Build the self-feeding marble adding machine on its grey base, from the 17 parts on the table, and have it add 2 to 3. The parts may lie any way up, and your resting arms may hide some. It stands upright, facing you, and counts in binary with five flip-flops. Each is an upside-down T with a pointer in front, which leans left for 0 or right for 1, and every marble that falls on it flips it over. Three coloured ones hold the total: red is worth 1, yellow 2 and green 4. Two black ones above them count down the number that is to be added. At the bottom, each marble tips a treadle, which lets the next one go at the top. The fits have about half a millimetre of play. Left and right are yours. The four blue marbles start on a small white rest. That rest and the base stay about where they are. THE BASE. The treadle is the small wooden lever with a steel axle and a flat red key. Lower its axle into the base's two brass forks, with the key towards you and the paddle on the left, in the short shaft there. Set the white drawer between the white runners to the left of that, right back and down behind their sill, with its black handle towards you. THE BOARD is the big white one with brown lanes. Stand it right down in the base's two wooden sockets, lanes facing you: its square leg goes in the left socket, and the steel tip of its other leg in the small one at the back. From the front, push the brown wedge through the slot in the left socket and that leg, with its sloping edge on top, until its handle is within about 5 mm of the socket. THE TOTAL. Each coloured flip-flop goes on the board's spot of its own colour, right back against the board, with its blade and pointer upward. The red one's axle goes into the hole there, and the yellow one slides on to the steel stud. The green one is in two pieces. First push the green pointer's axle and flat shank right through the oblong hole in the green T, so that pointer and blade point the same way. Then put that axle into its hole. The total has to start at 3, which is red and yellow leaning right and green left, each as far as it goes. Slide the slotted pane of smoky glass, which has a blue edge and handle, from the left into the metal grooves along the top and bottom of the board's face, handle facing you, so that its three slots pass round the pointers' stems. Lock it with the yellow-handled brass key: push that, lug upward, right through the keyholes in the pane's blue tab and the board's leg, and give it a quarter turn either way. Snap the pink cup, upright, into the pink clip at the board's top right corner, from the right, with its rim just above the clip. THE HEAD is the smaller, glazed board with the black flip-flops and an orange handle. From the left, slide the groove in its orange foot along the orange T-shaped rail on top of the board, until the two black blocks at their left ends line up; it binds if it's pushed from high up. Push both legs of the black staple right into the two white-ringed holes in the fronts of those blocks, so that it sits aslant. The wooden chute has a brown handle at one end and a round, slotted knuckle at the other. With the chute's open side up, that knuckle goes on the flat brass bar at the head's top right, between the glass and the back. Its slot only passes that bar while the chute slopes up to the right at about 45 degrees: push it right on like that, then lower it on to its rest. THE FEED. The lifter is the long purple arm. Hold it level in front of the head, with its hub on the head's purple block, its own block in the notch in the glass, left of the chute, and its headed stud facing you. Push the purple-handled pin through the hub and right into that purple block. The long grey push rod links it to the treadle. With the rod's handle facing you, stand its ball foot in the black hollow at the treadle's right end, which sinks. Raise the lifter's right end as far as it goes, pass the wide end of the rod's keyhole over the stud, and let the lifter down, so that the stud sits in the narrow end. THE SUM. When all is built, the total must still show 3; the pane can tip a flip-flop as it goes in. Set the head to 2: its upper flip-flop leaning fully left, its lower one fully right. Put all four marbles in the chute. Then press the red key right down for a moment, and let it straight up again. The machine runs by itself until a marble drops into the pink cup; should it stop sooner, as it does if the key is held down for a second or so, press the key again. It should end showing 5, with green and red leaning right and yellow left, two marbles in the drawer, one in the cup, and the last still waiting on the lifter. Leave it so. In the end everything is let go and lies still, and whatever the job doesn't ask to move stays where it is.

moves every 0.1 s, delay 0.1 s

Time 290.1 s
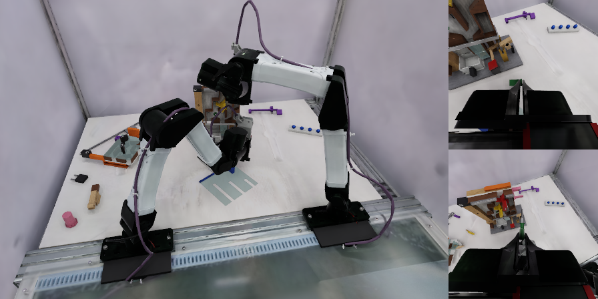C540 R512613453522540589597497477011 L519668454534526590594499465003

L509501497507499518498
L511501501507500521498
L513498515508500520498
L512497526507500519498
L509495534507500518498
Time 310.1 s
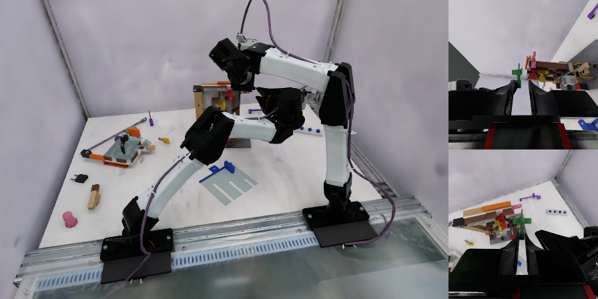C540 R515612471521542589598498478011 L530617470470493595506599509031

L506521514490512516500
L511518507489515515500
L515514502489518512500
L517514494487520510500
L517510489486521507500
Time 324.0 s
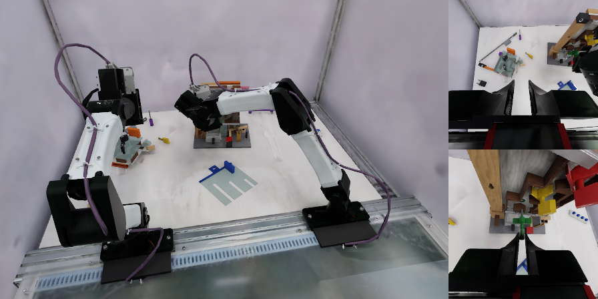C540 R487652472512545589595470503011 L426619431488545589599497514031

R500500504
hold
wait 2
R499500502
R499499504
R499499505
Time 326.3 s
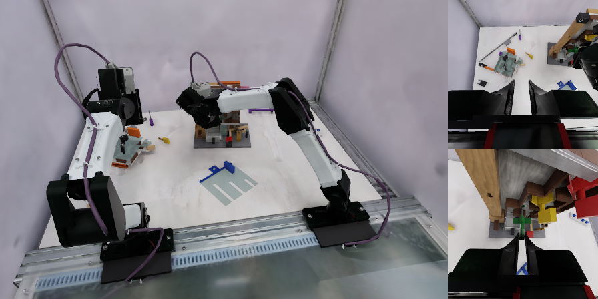C540 R487652476512545589595470503011 L426619431488545589599497514031

R499500507
R499500507
R499499507
R499499507
R499499507
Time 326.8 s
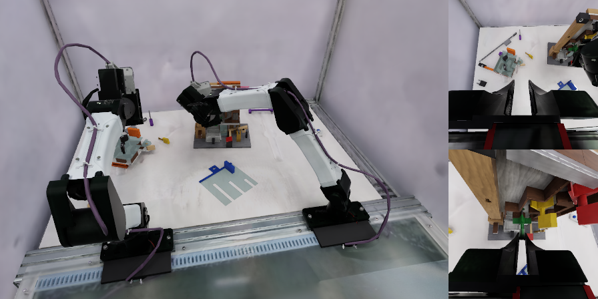C540 R487652478512545588595470503011 L426619431488545589599497514031

R499499505
R499499504
R500499502
hold
hold
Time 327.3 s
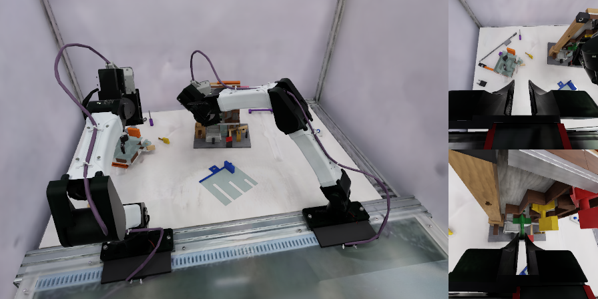C540 R487652479512545588595470503011 L426619431488545589599497514031

R503499502500502495490
R507499503500503491490
R506499504500502491490
R506499503501501492490
R505499503500501494490
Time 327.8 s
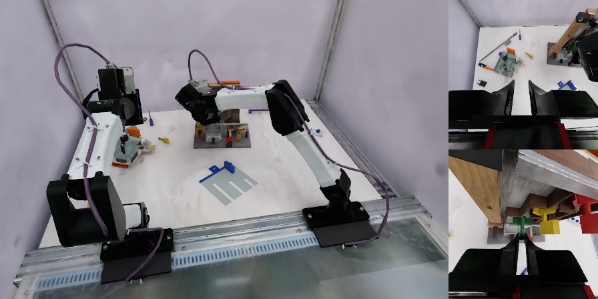C540 R486652481514545588594466502011 L426619431488545589599497514031

R503499505500501494490
R502499506501501495490
R501499505501500495490
R501499502501500496490
R501499502
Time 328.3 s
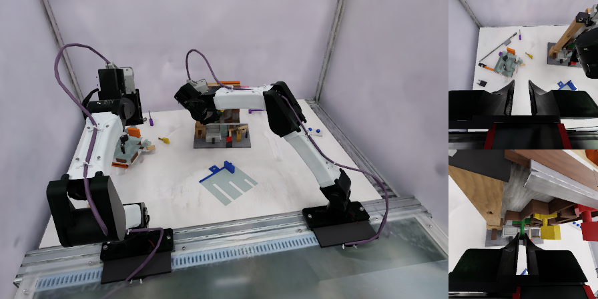C540 R486652483515544588593462503011 L426619431488545589599497514031

R501498501
hold
hold
hold
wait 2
R499499498500500496490
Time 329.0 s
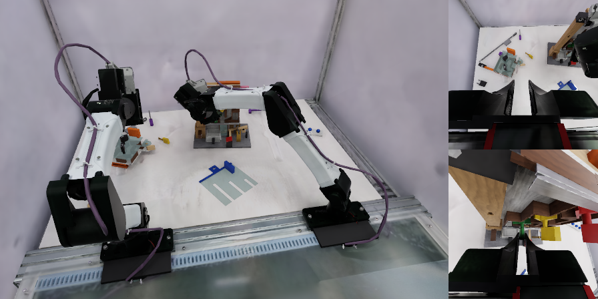C540 R486652484516544588592461503011 L426619431488545589599497514031

R497499497499500492490
R498499498500500488490
R500500498500501487490
R500500499501501488490
R501499500501501488490
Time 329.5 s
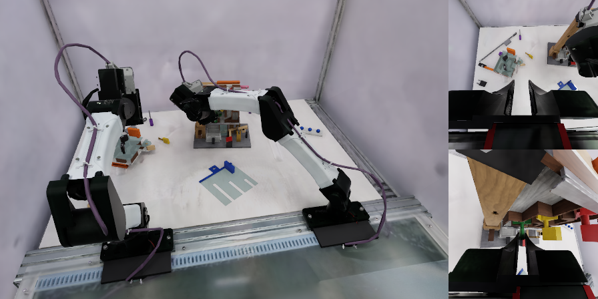C540 R485652484522543588587450503011 L426619431488545589599497514031

R501499500501500491490
R502499500501500495490
R502499500
hold
hold
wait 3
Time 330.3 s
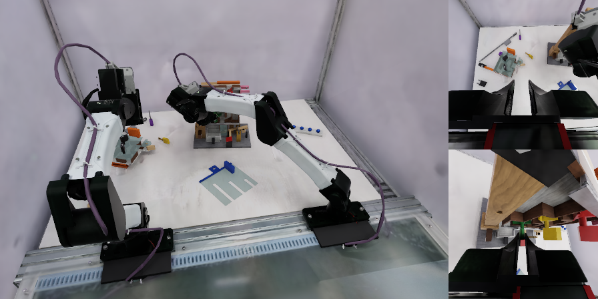C540 R485652484524541588583445503011 L426619431488545589599497514031

hold
hold
hold
R500499499499500501529
R500499499499500501529
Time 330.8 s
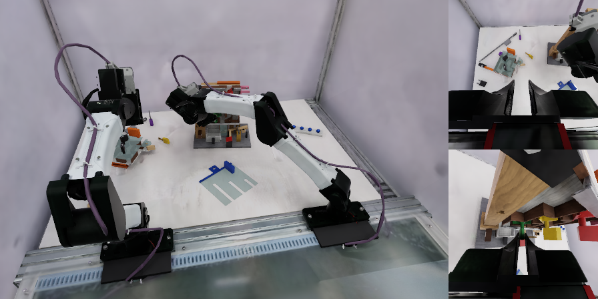C540 R485653484525539589582443502012 L426619431488545589599497514031

R500499499499500501526
hold
hold
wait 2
R499488493501500503500
R498477488502501505500
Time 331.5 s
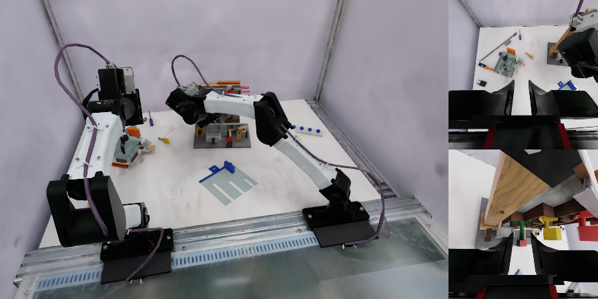C540 R485653484525539588582443502039 L426619431488545589599497514031

R496474482502501505500
R496472479503501505500
R494476478503500505500
R497488480502500501500
R499492484501500500500
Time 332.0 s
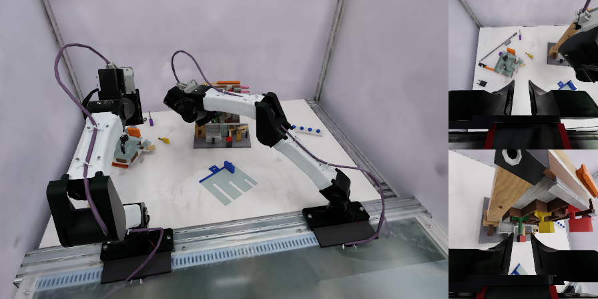C540 R484649478524540588584446502039 L426619431488545589599497514031

R502494489
R502495490501501499500
R501497490
R500498489501500498500
R498499490
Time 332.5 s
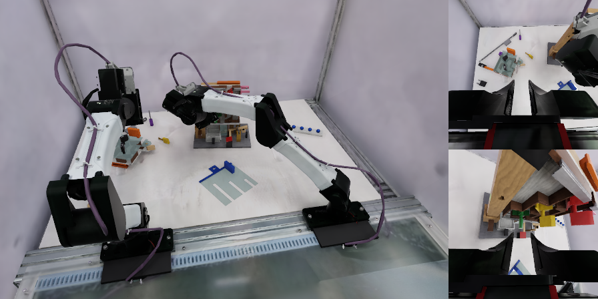C540 R484650476525541588583445502039 L426619431488545589599497514031

R498498492
R499498493
R500498495
R500498496
R500497496
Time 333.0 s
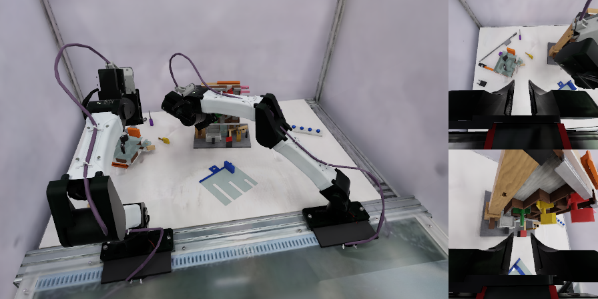C540 R484650475524542588583445503039 L426619431488545589599497514031

R500497496
R500498496
R501497497
R502498499
R502498500
R502497501
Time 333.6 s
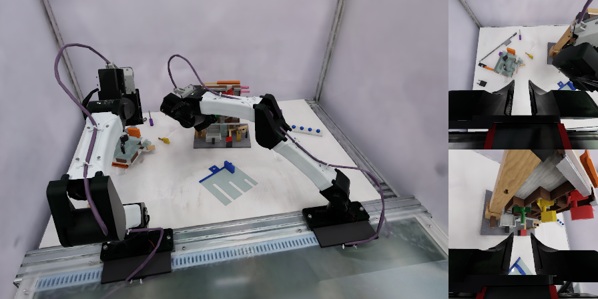C540 R484650474525540588583444502039 L426619431488545589599497514031

R501497501
R500498501
R500498501
R500498501
R500498501
R500498501
R500498501
R500498501
R500498501
R500498501
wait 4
R507489502499499504500 L510508501498507504500
R514481504498499507500 L519516503495514507500
R524477501498498509500 L526522503494520511511
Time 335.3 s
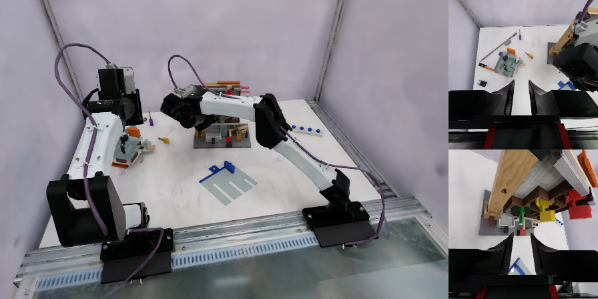C540 R485649473525540588582443502039 L427619431489545589599499513031

R528477501499497511500 L530526503492523512511
R532485498498496511500 L529527503492523513508
R530493496498494511500 L528525502492522512500
R519500497498494510500 L522523500494518510500
R519503497497494510500 L520523499493517509500
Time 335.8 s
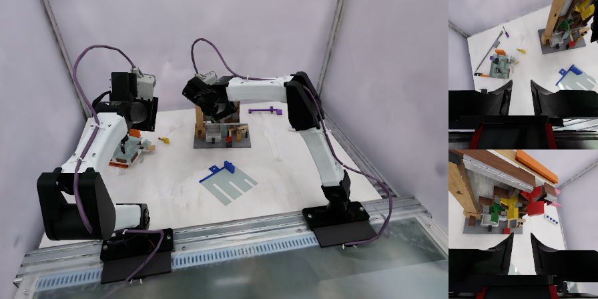C540 R502638472521541588587451502039 L436625432504550586598513488041

R520502498497493510500 L519523497493517509500
R527503495496493510500 L521524497492518509500
R531499495497493510500 L523525496492518509500
R529495496498493512500 L523525496492518509500
R528496496498492511500 L522525496492518509500
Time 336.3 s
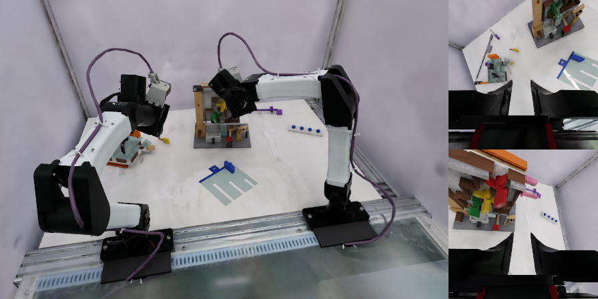C540 R517633469514544589592461504039 L443629432514555582593522470041

R513503498497492508500 L516521496493513506500
R513505498497492507500 L516518497494513506500
R515507498496491507500 L518514498495514507500
R525509495495491507500 L521513499495517508500
R518506498496492505500 L517510499495514506500
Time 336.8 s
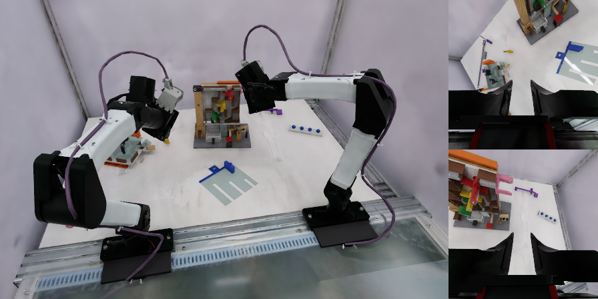C540 R531628466507545589596471507039 L448633432521560577584529455041

R515501499498491507500 L516508499496513506500
R514504498497490507500 L518505500497514506500
R523508496496490507500 L523505501497517507500
R515507498496491505500 L518504501497513505500
R513505496496490506500 L517506500497513505500
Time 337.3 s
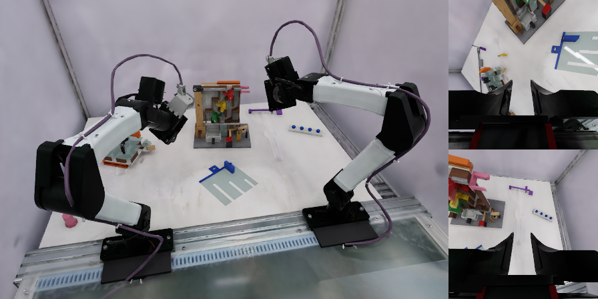C540 R548623464502544590598482507039 L454637433527566570572534440041

R513510494494489504500 L517507499497513506500
R521515491492488504500 L520508499496516507500
R517514493492489503500 L518507499496514505500
R515510490494488504500 L518509498495514506500
R513509489494486505500 L520510498495516507500
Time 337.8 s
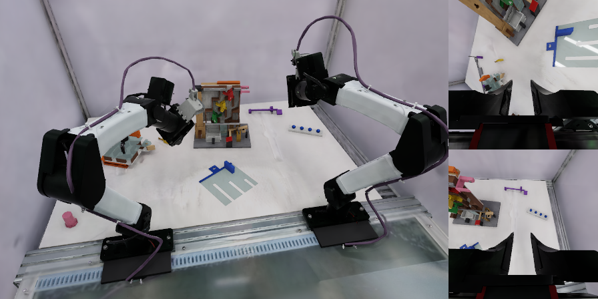C540 R560620461497544590599489509039 L458640433530570565562537431041

R515510489494486505500 L522510498495517507500
R515501490497487507500 L525514498494519509500
R508494492500486507500 L527516497494521510500
R496501496499486505500 L530517497493524512500
R487507501497487503500 L530519497493525513500
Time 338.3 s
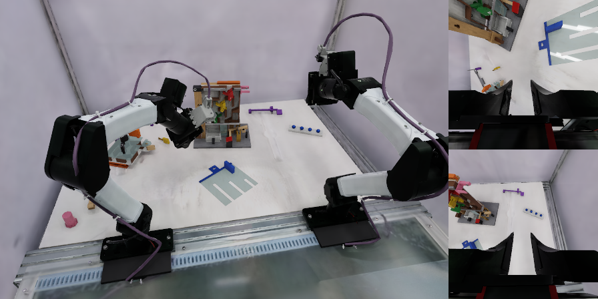C540 R573614456492540591599497510039 L466644434534576555543539419041

R481512505496487501500 L528519497493524514500
R482515507495489501500 L526519496493524514500
R485514507495491500500 L524519496493524515500
R486513508495492500500 L521519497493523516500
R489511507496493500500 L522519497493523516500
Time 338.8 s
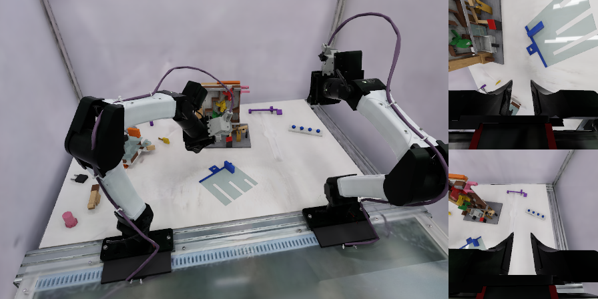C540 R571614455485540590599499517039 L478652435534586538508538408041

R491508505498495500500 L522520496493524517500
R495502502500497501500 L522521495492524517500
R498496501 L521521494492524517500
R499492501504500501500 L520522493491524517500
R500492501503500500500 L520522492491524517500
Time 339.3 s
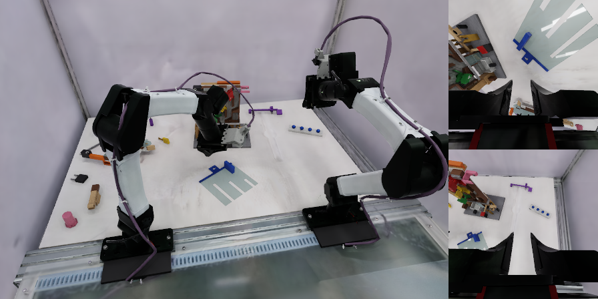C540 R569618456481545587598500522039 L488658437527593524476531408041

R501494501 L519522492491524517500
R501497501 L519522491491525517500
R501498501 L517521490490524517500
R501498501 L514520490491522517500
R501498501 L508516489491518515500
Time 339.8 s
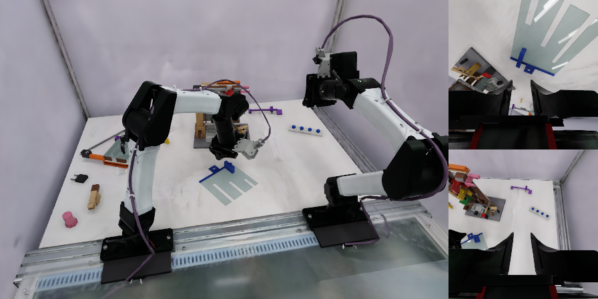C540 R569617456480543588598499522039 L498664438518598513449521416041

R501498501 L504515488492515513500
R501498501 L501512487492513512500
R501498501 L501511488492512511500
R501498501 L501511488493510510500
L499510488493508509500
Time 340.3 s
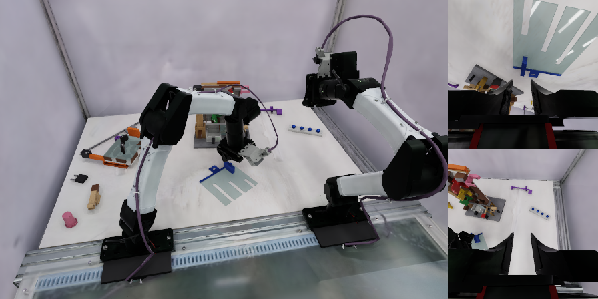C540 R569617456480543588598499522039 L504668439510599508435513425041

L498510488493508508500
L499509488493508508500
L501509489493508508500
L499508488493506507500
L496507487494504506500
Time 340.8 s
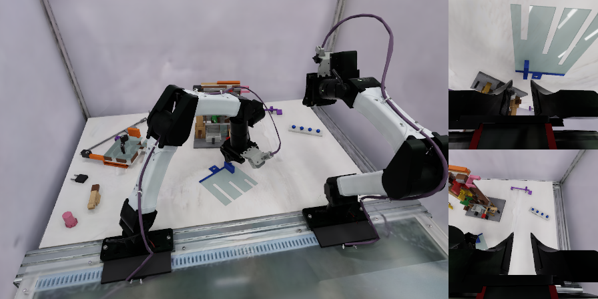C540 R569617456480543588598499522039 L507670439507600505428508431041

L492506487494503506500
L492505487494502506500
L492505487494502506500
L492505488494501505500
L493505489495501505500
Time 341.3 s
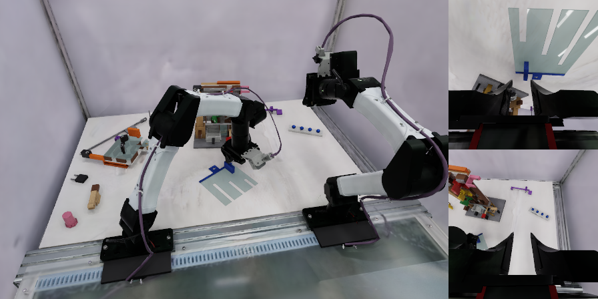C540 R569617456480543588598499522039 L507670438505600503427506432041

L495504492496501503500
L498502495
L500500498
hold
hold
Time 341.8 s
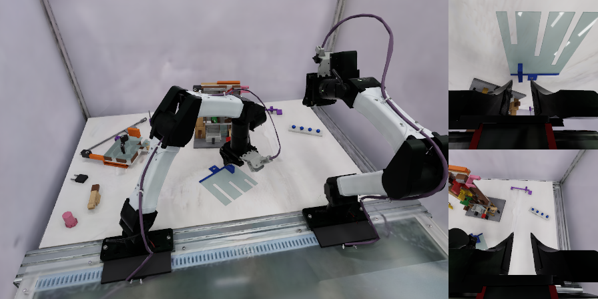C540 R569617456480543588598499522039 L505671436501600500426501433041

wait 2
L500509502500500500500
L498515504
L498518504
L496520505
L495519504
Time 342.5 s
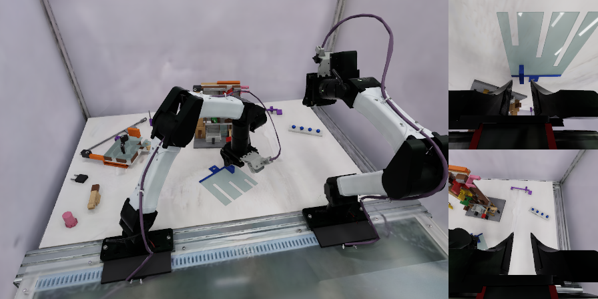C540 R569617456480543588598499522039 L505673436501600500425501433041

L495518504
L496515503
L495514503
L494515504
L493514503
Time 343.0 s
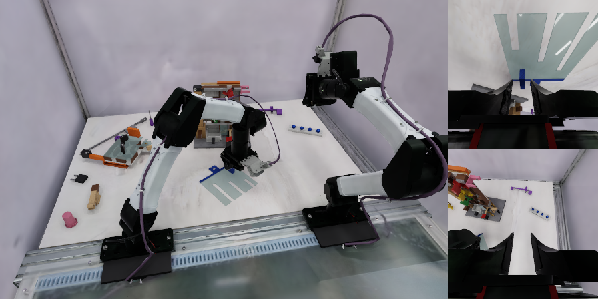C540 R569617456480543588598499522039 L506677436501600500425501434041

L493514503
L493513503
L494510503
L494509502
L493508502
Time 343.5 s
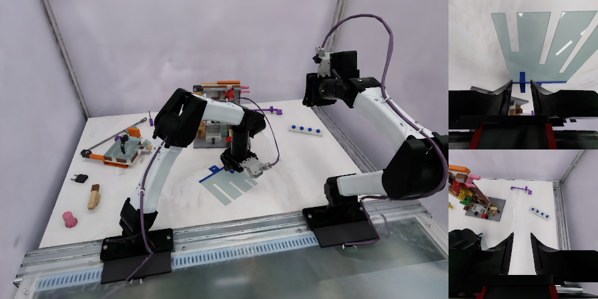C540 R569617456480543588598499522039 L506680437502600500425501434041

L493507502
L493507501
L493507501
L494506501
L497503501
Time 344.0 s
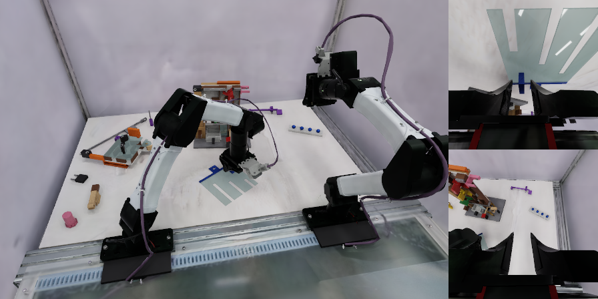C540 R569617456480543588598499522039 L504681437501600500425501434041

hold
hold
L500500499501500500460
L500500499500500501460
L500500499500499501473
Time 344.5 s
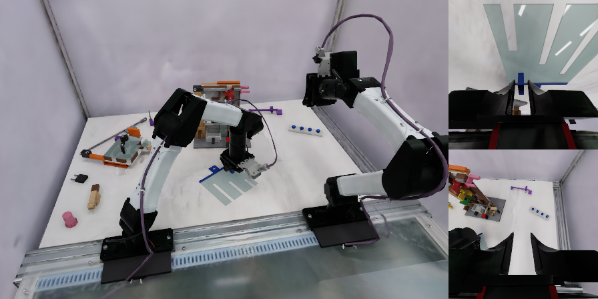C540 R569617456480543588598499522039 L504682438501600500426501433012

L500499500500499500489
L500499500500499500489
L500498500501499500489
hold
L501485501
L500472502502499499490
L500468502
L501465503503499498490
L501467503503499498490
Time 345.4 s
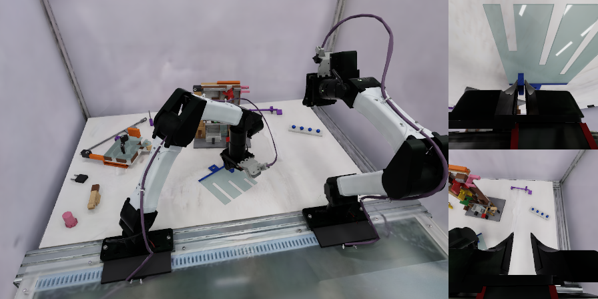C540 R569617456480543588598499522039 L504680437500600499426499433012

L500469502503499498490
L500471502502499499490
L500473502
L501474503503499498490
L501478502503499498490
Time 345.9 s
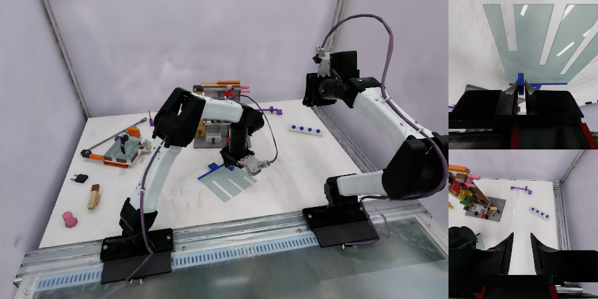C540 R569617456480543588598499522039 L503677437499600497426498433012

L501479502503499498490
L502478503503499498490
L502479504503499498490
L502482504503499498490
L500488502503500498490
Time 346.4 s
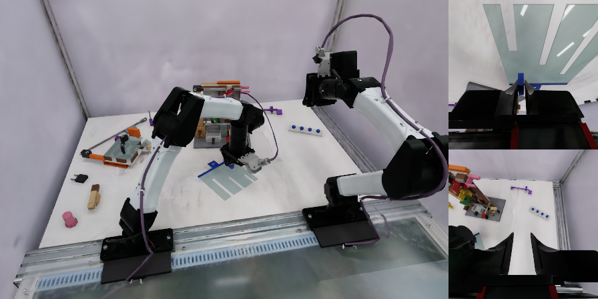C540 R569617456480543588598499522039 L503674437500600498426499433012

L499496500
L498503500
L498507499
L498508499
L499508498
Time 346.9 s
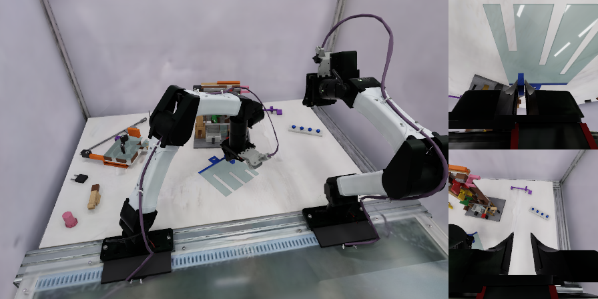C540 R569617456480543588598499522039 L504670438502600501426502433012

L499507499
L500506500
L501504501
L501504501
L501504500
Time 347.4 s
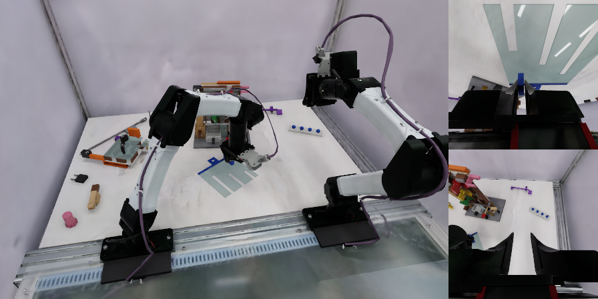C540 R569617456480543588598499522039 L503671438502600501426502433012

L500503500
L500503500
L500503500
L500503499
L500503499
L500503500
L500503500
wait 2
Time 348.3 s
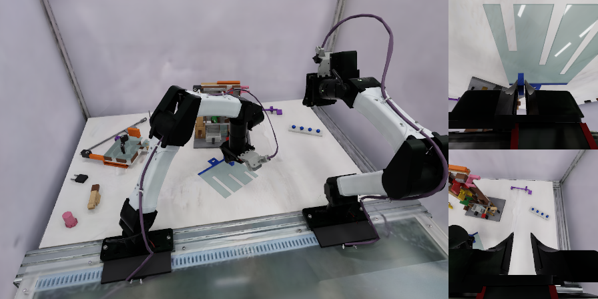C540 R569617456480543588598499522039 L503672438501600500426501433012

hold
L500498500
L500498500
L495493512505496496490
L490487523510492493490
L485480532515489489490
L480468541520487485490
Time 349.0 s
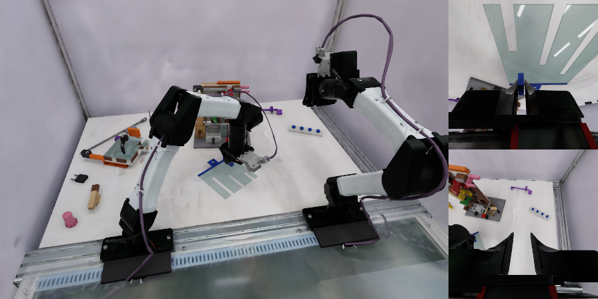C540 R569617456480543588598499522039 L501675440502600502428503430012

L481456545524486482490
L484450546527487481490
L484451544527487482490
L482454542527488483490
L479454541527487483490
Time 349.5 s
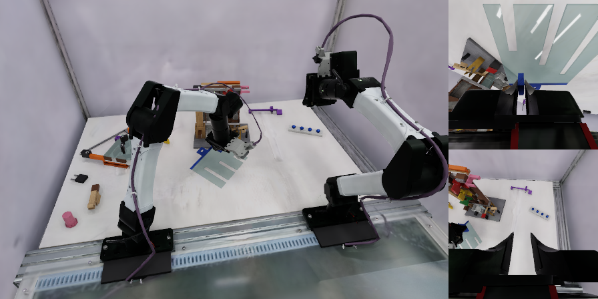C540 R569617456480543588598499522039 L491666451514596524441528424012

L476451540528487483490
L475446539529487483490
L474442538530487483490
L472440535531487484490
L470439533532487484490
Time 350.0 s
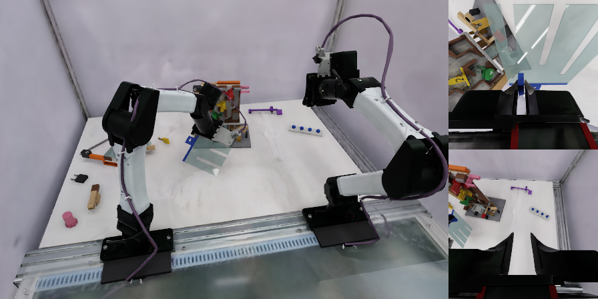C540 R569617456480543588598499522039 L478656460521585548458552426012

L468437529532487485490
L467435527533487485490
L466432524534487486490
L464431520535487486490
L463429516535487487490
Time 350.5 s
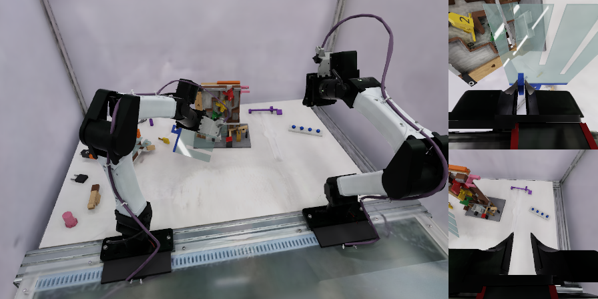C540 R569617456480543588598499522039 L464645465520568571475573436012

L461428513536487487490
L460426509537487488490
L460426505537487489490
L460427502538487489490
L461426500538487490490
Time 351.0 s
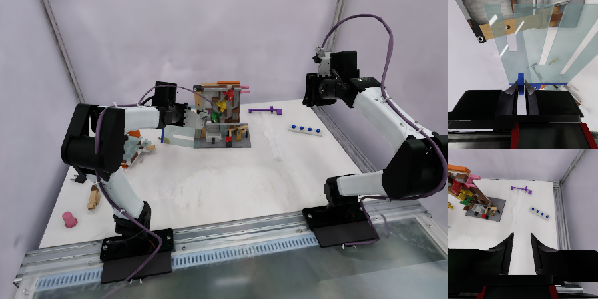C540 R569617456480543588598499522039 L448633465513546588490589455012

L464438507538487491490
L466448513536487492490
L481460527534490493490
L492469538531493493490
L505475539528496494490
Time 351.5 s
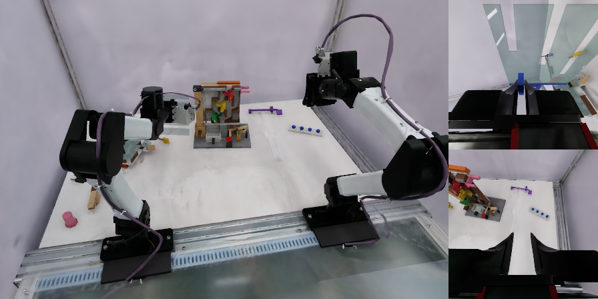C540 R569617456480543588598499522039 L436628468501522598499598478012

L511473535526498494490
L509457523526498494490
L510452520526499494490
L508452518525499494490
L505456516522499494490
